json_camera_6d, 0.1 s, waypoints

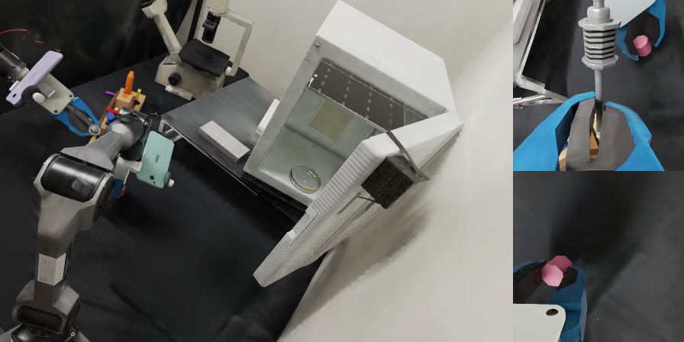R -392 49 984, -37 56 74, -2 80 -61, 26. L -452 -112 955, 57 60 56, -57 78 -26, 5. Camera 867, 37 -66 -66
{"right": {"position": [-0.392, 0.049, 0.984], "rotation": [0.929, 0.238, 0.282, -0.019, 0.795, -0.606], "gripper": 0.026}, "left": {"position": [-0.452, -0.112, 0.955], "rotation": [0.594, 0.173, -0.785, -0.569, 0.781, -0.258], "gripper": 0.005}}

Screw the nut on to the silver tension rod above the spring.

{"right": {"position": [-0.389, 0.045, 0.976], "rotation": [0.929, 0.244, 0.278, -0.027, 0.795, -0.606], "gripper": 0.009}, "left": {"position": [-0.452, -0.111, 0.956], "rotation": [0.594, 0.174, -0.785, -0.568, 0.782, -0.256], "gripper": 0.000}}
